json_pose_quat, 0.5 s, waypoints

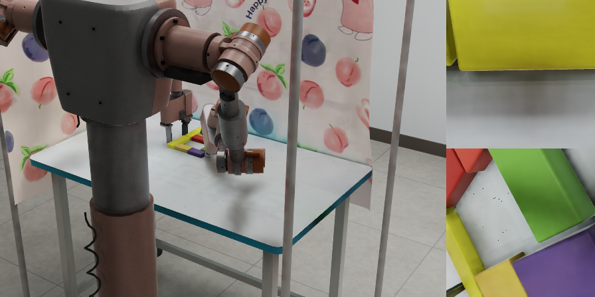R 514 89 43, 46 52 -72, -48 -54 -69, 78. L 553 244 14, 0 0 -100, -100 3 0, 78. Camera -1244 -1203 1015, 75 52 -41, 57 -82 0
{"right": {"position": [0.514, 0.089, 0.043], "rotation": [0.350, -0.867, 0.330, -0.130], "gripper": 0.078}, "left": {"position": [0.553, 0.244, 0.014], "rotation": [0.002, 0.696, -0.718, -0.001], "gripper": 0.078}}

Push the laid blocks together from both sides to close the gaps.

{"right": {"position": [0.515, 0.088, 0.043]}, "left": {"position": [0.553, 0.252, 0.035], "rotation": [0.004, 0.697, -0.717, 0.004]}}
